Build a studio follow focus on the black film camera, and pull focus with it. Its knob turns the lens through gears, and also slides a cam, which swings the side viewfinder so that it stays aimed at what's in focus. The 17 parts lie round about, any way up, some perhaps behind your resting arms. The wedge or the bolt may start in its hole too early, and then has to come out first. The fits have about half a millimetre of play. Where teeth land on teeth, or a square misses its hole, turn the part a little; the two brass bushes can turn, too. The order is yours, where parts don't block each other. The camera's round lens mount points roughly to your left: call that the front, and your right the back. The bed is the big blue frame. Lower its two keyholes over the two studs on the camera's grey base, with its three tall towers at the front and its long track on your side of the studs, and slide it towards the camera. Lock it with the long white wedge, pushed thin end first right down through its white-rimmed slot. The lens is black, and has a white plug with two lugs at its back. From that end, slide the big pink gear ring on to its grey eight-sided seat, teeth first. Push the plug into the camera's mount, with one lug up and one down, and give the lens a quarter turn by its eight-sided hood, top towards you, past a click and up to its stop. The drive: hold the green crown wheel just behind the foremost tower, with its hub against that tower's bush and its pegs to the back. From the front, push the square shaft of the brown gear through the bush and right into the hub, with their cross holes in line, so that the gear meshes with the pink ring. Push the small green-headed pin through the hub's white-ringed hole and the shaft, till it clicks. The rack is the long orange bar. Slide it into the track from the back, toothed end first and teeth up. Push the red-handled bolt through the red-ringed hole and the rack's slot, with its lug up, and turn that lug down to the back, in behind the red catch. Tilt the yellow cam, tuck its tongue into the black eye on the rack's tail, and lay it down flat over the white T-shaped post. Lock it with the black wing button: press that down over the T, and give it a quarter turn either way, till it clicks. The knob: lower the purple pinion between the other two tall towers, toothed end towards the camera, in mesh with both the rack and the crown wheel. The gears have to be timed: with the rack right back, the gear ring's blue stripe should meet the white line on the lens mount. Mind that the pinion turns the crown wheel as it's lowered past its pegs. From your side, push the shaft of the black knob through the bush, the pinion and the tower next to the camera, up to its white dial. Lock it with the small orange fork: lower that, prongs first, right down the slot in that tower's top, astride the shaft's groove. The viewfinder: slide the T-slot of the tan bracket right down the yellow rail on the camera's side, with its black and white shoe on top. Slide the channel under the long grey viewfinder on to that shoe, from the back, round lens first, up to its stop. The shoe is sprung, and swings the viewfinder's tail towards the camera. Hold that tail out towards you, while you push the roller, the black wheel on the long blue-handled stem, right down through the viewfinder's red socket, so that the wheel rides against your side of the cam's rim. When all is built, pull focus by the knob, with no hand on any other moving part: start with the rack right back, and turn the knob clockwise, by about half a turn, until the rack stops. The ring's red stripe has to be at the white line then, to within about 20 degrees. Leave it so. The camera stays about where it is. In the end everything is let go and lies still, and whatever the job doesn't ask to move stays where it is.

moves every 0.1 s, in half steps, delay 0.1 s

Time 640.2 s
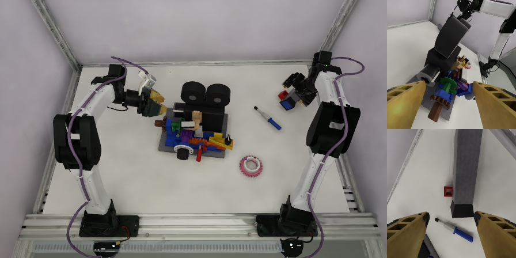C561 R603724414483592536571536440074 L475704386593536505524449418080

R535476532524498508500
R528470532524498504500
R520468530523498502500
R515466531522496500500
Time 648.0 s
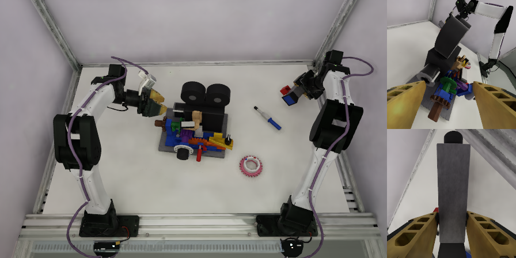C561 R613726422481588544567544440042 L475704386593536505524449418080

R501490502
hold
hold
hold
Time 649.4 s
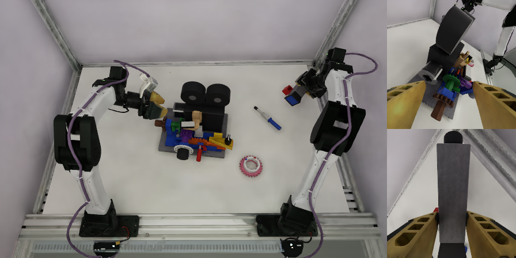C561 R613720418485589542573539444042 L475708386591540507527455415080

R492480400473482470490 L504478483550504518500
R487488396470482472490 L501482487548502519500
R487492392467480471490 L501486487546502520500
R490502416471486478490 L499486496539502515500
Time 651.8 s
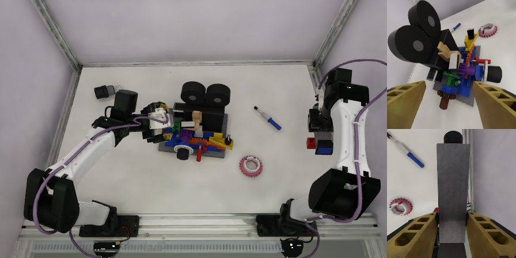C561 R607693352525597508596476488042 L479703371573557538515540410080

R443506442479474501490 L497470495559498521500
R424508468484470508490 L496470493560498523500
R416510481487470513490 L495468496559496521500
R423512488487474513490 L493466504554494517500
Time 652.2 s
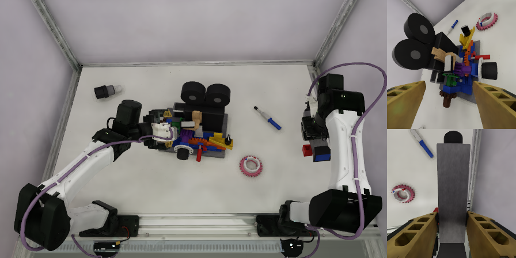C561 R598690347524596511597476503042 L480702366570556545507558419080

R421506489488474515490 L494468506552494518500
R419498489489472517490 L493468504554494517500
R423494488492476517490 L493466504550494515500
R420492483492474517490 L492464503552494514500
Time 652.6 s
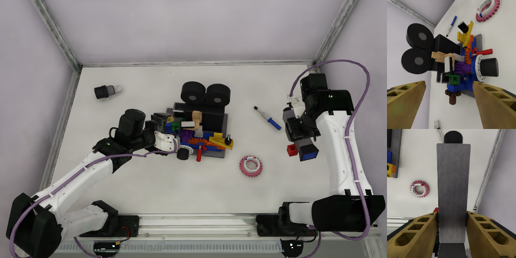C561 R585690349514598514597484520042 L481701363566553553498572430080

R418492477492474517490 L494460502555494515500
R422492475491476515490 L494460502551494512500
R423488469491476515490 L494460499551494512500
R422488465489476517490 L496460501551494509500
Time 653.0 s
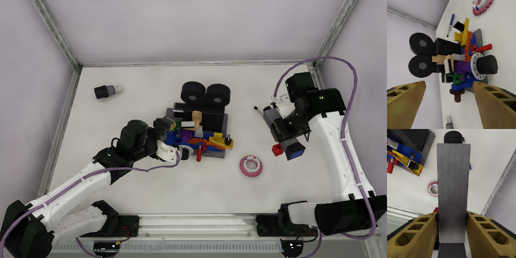C561 R572687348502599517593492536042 L482699359564549559489582444080

R427490464489478517490 L496462498549494509500
R428488459488478518490 L498466497538494504500
R426486453486476516490 L499466498533496500500
R432488454486478516490 L499468498527496497500
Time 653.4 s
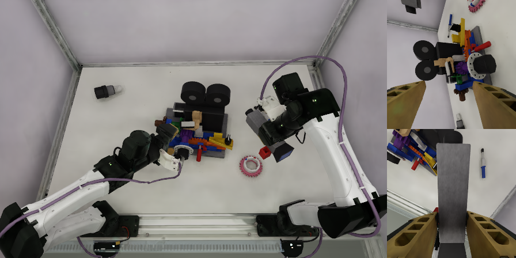C561 R559684344491598516586500551042 L484699355563545563481588456080

R444492462488478510490 L496468505523494495500
R457496471490478507490 L495466510519492492500
R461498477492474503490 L493466514518492491500
R461500480494468502490 L493466514516492492500
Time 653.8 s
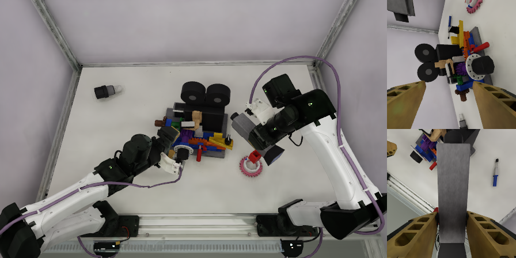C561 R550681340481597514578506562042 L485699354563544564479589459080

R461510506496460498490 L493466514516492492500
R462520530496452493490 L493466514516492492500
R462534556495448489490 L494470513513494491500
R460544567495444489490 L497478509510496493500
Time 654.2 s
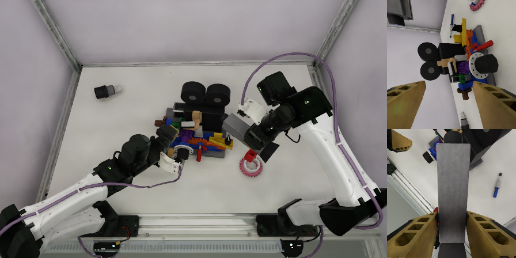C561 R544679342478597513565504576042 L484697354563541566481591462080

R461546573499442491490 L499488506507496496500
R464546576503442493490 L498494504
R467548578504442495490
R470554582502444496490
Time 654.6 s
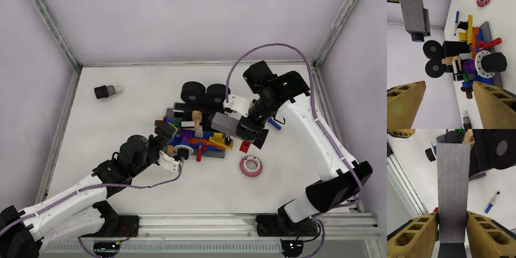C561 R538684352479597508541501591042 L483694356562537569483592466080

R471560581502444496490
R472564578501444497490
R480554554499458498490
R484552546497466499490
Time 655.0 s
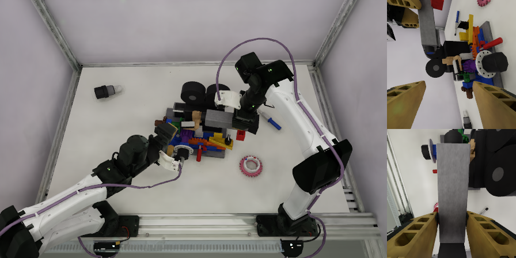C561 R534689364479598506515497599042 L483694356562536569484593466080

R488550541497474499490
R488552544494478499490
R488552536492484498490
R486550526489492498490
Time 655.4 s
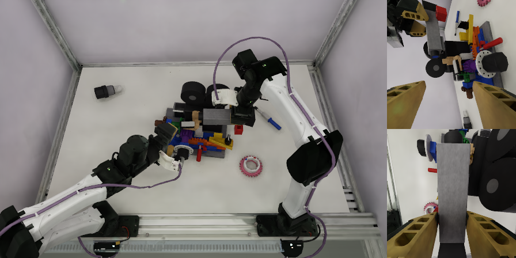C561 R533693370478597506502494600042 L483694356562536569484593466080

R482546516489496498490
R482544512489500498490
R480546510489500498490
R482544509487502499490
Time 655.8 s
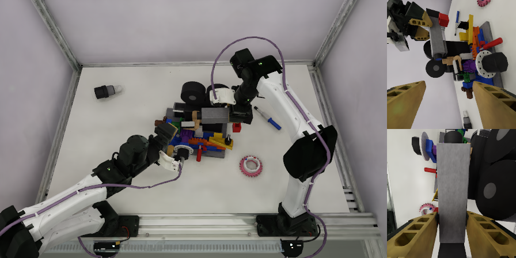C561 R531695373478597507499493600042 L483694356562536569484593466080

R479546501486500497490
R476546496485498495490
R474546493483498496490
R478544493485498495490
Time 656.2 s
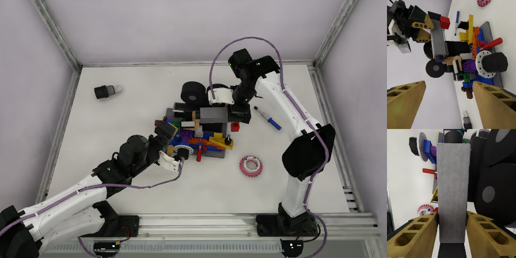C561 R530696374477597506498493600042 L483694356562536569484593466080

R485540495485500495490
R488536496486502497490
R491536497486502497490
R491536497486502497490
R491538497486502497490
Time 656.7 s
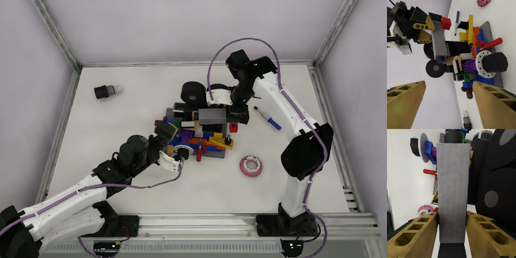C561 R529697374477597506497494600042 L483694356562536569484593466080

R491534497488502496490
R494522494491502497490
R497510495494502499490
R501502494
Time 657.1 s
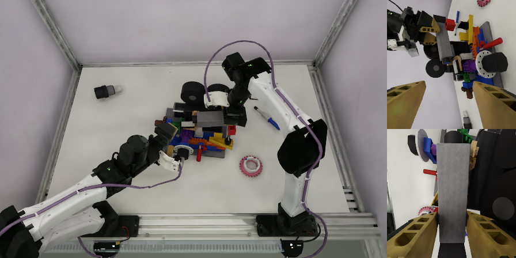C561 R527701374479598501497498600042 L483694356562536569484593466080

hold
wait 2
R500502500
R495502503502502499490
R489504502
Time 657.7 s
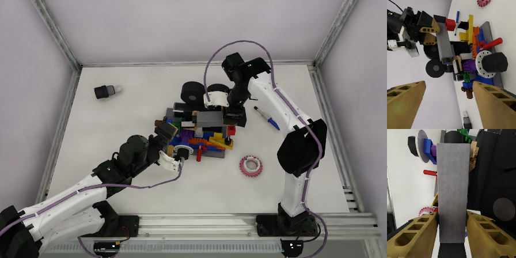C561 R527701374479598501498499600042 L483694356562536569484593466080

R486506500
R488506500
R491506501
R493508500501498497490
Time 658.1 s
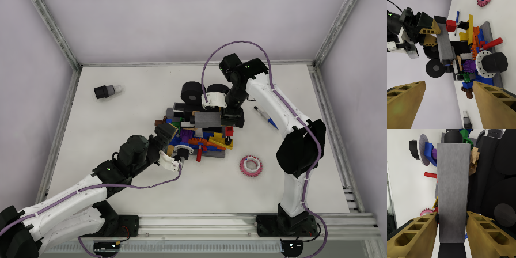C561 R525701373478598501499499600042 L483694356562536569484593466080

R496508501
R498508501
R501508504
R501508504
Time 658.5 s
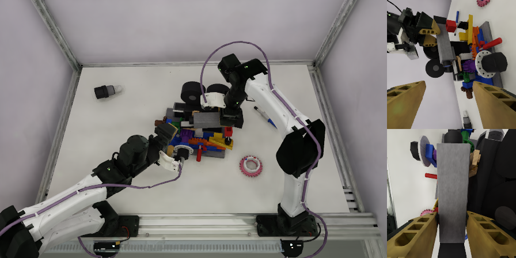C561 R524701373478598501498499600042 L483694355562537569483593466080

R501508504
R502506503
R502504503
R501502502
hold
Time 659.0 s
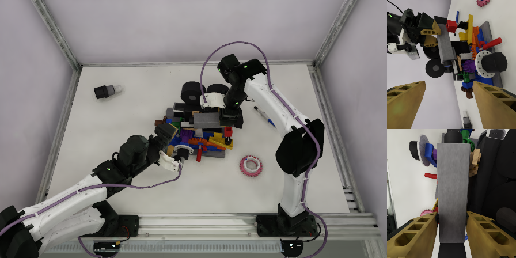C561 R524702373479598500498499600042 L483694355562537569483593466080

hold
hold
hold
R501500502
R498500501
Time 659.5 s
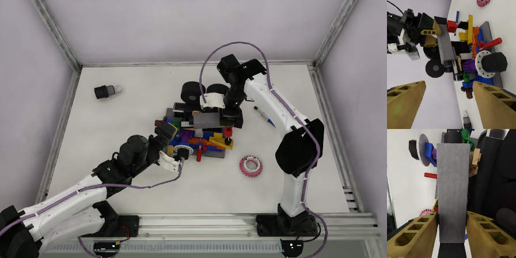C561 R524702373479598501498499600042 L483694355562537569483593466080

hold
R496500501
R494500502
R491500501
R488500500
R487500502
R486500500
R486502500
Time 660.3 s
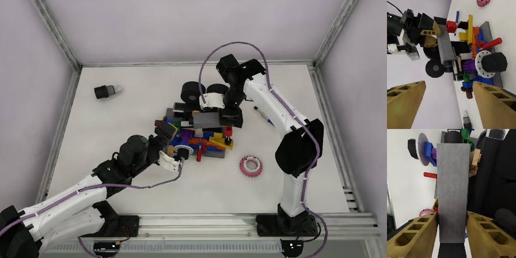C561 R524702373480598502497498600042 L483694355562537569483592466080

R486502500
R486502500
R487502499
R487502499
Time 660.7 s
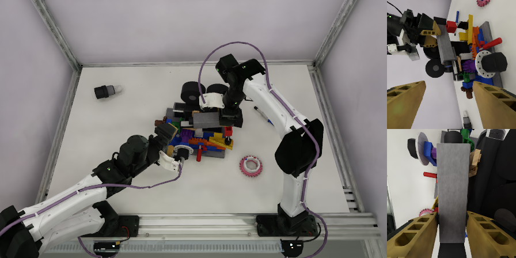C561 R524702373481598502497498600042 L483694355562537569483592466080

R487502499
R487502499
R488504500
R488504500
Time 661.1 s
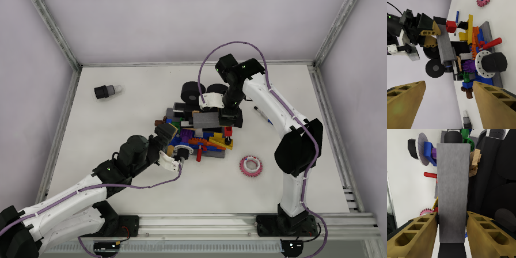C561 R524702373481598501498498600042 L483694355562537569483592466080

R488504500
R489504502
R489504502
R489504502
R489504502
R489504502
R491502501
R494502502502498503490
R498502501
R504500502
R506500501
R508500502
R504500502
R501500502
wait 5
R500500500
R498500501
R496500501
R496498501
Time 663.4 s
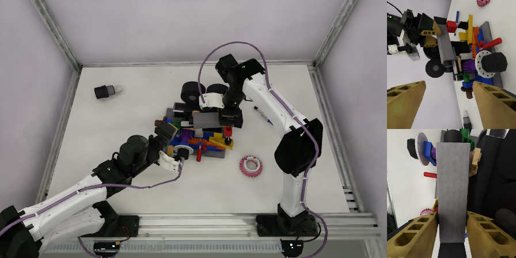C561 R524702373481598501498499600042 L483694355562537569483592466080

R493498500
R490498499
R487498502
R486498500
R484498501
R484498501
R484498501
R484498501
R484498501
R484498501
R484498501
R484498501
R484498501
R484498501
R484498501
R484498501
R484498501
R484498501
R484498501
R484498501
R488498500
R493496500
R499496498
R504494499501498502490
R504494499
R507494500
R511492502503500501490
R508494502
R506496501
R503496501
hold
R503496501
R503496501
R503496501
R503498501
R503498501
hold
R503496501
R503496501
R503496501
R503496501
R503496501
R503496501
R503496501
R503496501
hold
R508496502
R514494500
R517494501
R517494501
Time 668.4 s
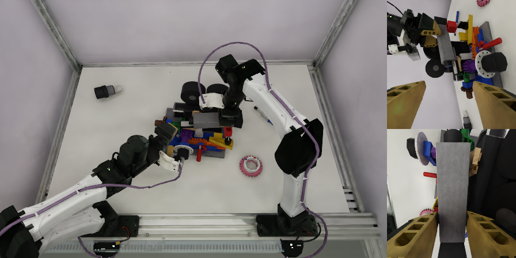C561 R524702373481598502498498600042 L483694355562537569483592466080

R514494500
R516494499
R516494499
R516492499
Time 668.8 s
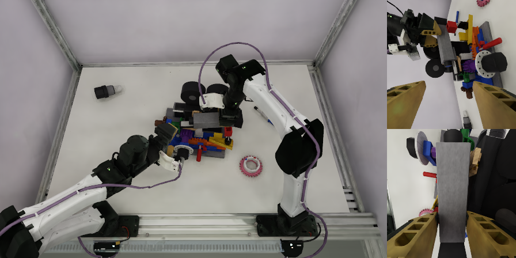C561 R524702373481598502498498600042 L483694355562537569483592466080

R513492498
R513492498
R511492498
R509492496
R509492496
R509492496
R508492497
R506492498
R505494497
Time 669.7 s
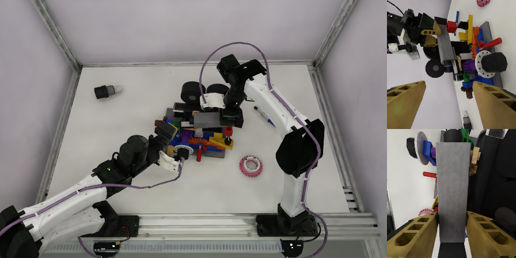C561 R525702373480598502498497600042 L483694355562537569483592466080

R505496497
R505498497
R503500498
R503500498
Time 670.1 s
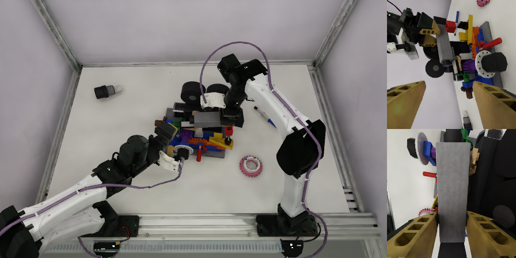C561 R525701373480598503498497600042 L483694355562537569483592466080

hold
hold
hold
hold
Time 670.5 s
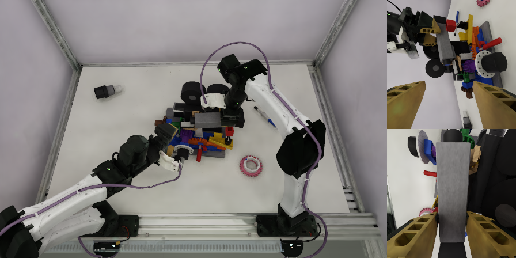C561 R525702373481598502498497600042 L483694355562537569483592466080

hold
R498500504
R497500502500502500490
R494502502
R491502504
R489504502
R487504502
R487508502
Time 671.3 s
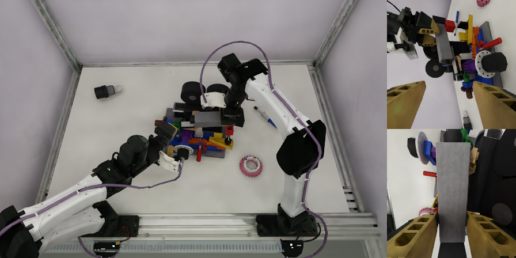C561 R525701373481598503498496600042 L483694355562537569483592466080

R486508500
R483510499
R482514498
R480514499
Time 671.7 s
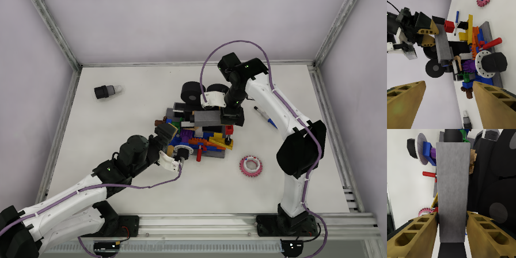C561 R525700374480598504498495600042 L483694355562537569483592466080

R480514499
R482516498
R483518496495502496490
R484520498493502497490
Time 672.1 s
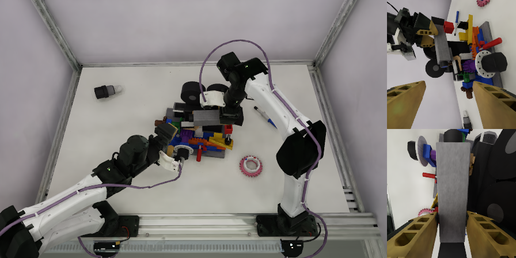C561 R524699374480598505498495600042 L483694355562537569483592466080

R484520498493502497490
R486520497493502497490
R489522498493502497490
R492520498493500497490
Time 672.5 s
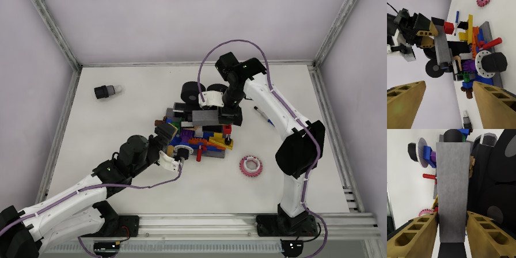C561 R523699373480598505499495600042 L483694355562537569483592466080

R497514499
R498514501
R498514501
R500514500
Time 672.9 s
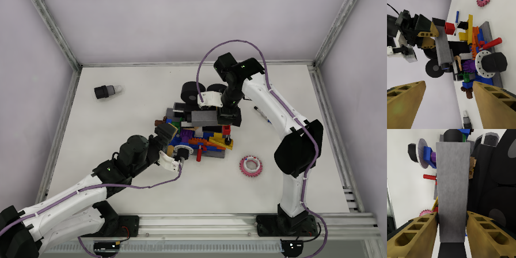C561 R523700373481598504499496600042 L483694355562537569483592466080

R500512500
R500512500
R500510500
R502508499
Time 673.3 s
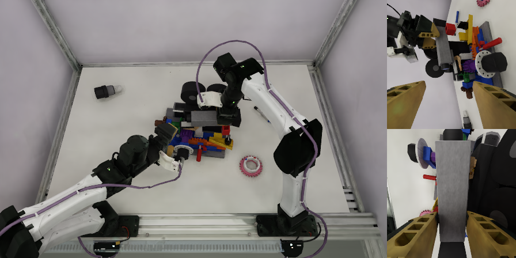C561 R522701373481598503499497600042 L483694355562537569483592466080

R502504499
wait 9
R503502498
R506502498
R513502498
R519502500
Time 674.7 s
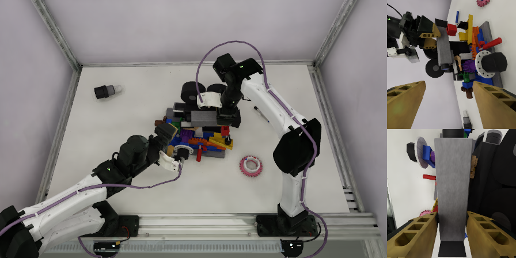C561 R522701373481598502499497600042 L483694355562537569483592466080

R525498498
R528494499
R529490498
R529486498
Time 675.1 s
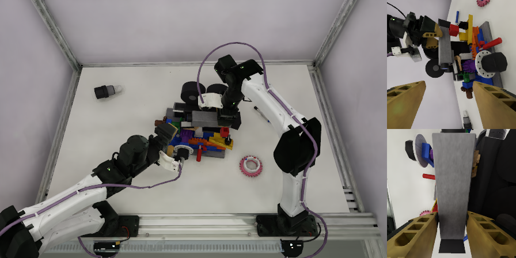C561 R523703374480598501499499600042 L483694355562537569483592466080

R528484496
R526482495
R527482490503500493490
R530482488501502490490
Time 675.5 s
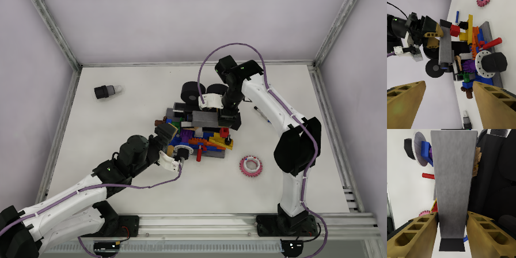C561 R523704374480598500498499600042 L483694355562537569483592466080

R527484490498502487490
R528486491497502485490
R522484493499502484490
R516486495498500487490
R513488494500500488490
R513488494499502491490
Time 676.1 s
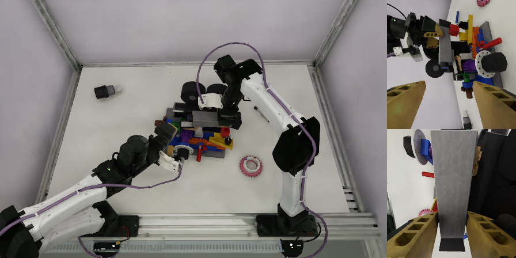C561 R524704374483598500498499600042 L483694355562537569483592466080

R513490494499502491490
R513490494499502491490
R513490494499502491490
R513490494497502492490
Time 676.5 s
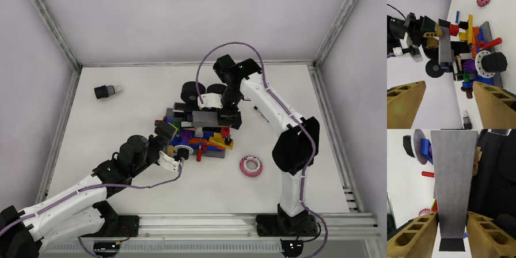C561 R524703374483599501498499600042 L483694355562537569483592466080

R513490494498502494490
R513492494498502494490
R513492494
R513494494
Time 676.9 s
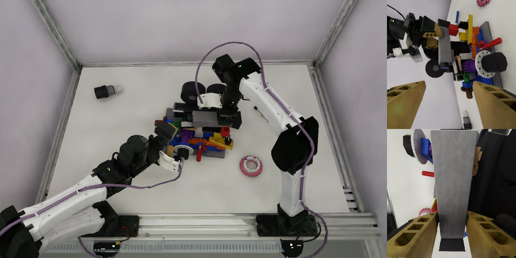C561 R524703374485599500498499600042 L483694355562537569483592466080

R509494496
R506496498
R503496498
R502496499
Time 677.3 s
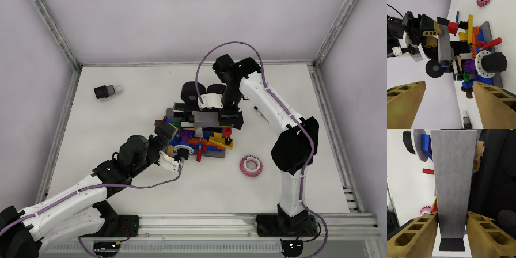C561 R525703373487599500498500600042 L483694355562537569483592466080

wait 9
R503498501
R507498500501498502490
R512498500
R516498499
R518498498
R521498499
R514492503504496507490
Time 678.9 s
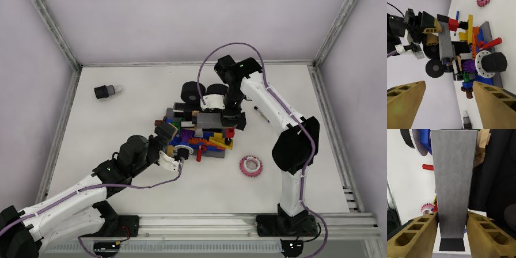C561 R528704372491600498499502600042 L483694355562537569483592466080

R503486508508496509490
R504488507508496509490
R503488508507498510490
R500488507508496509490
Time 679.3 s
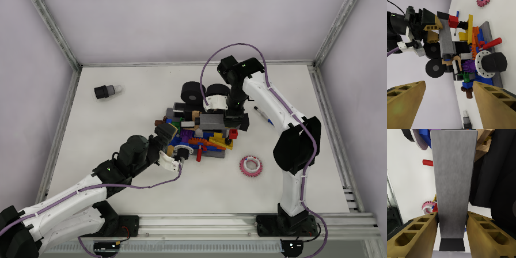C561 R531704372492600497499503600042 L483694355562537569483592466080

R497488509508496509490
R493486507509496511490
R493486507509496511490
R493486507509496511490
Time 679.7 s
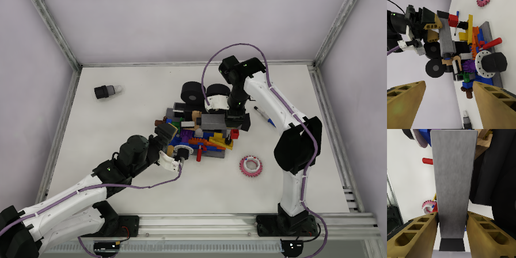C561 R531705372492600496499504600042 L483694355562537569483592466080

R492486510509496511490
R489488512509498511490
R485486514509498511490
R484486513509498511490
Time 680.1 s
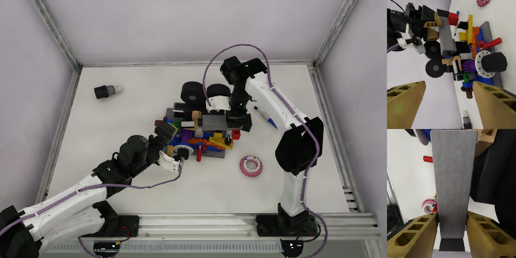C561 R532705371492600497498503600042 L483694355562537569483592466080

R485488510507500510490
R487492506503500508490
R492496503
R496500501
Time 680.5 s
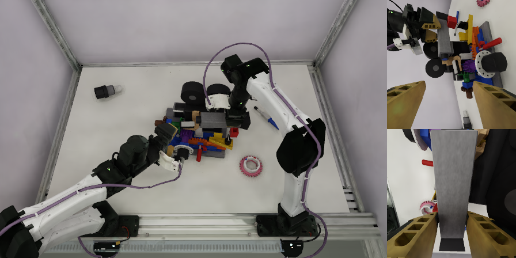C561 R531703373488599500498500600042 L483694355562537569483592466080

hold
hold
hold
hold
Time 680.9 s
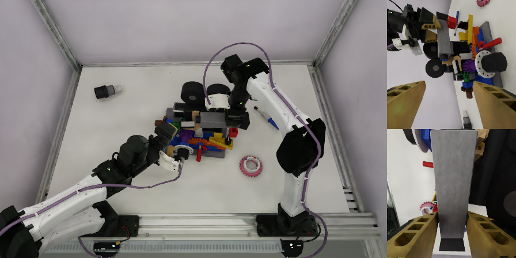C561 R531703373487599500498500600042 L483694355562537569483592466080

R504500499498502494490
R508500497497502488490
R505498497498502482490
R504498495497502478490
R501506494494502476490
R493516493491500475490
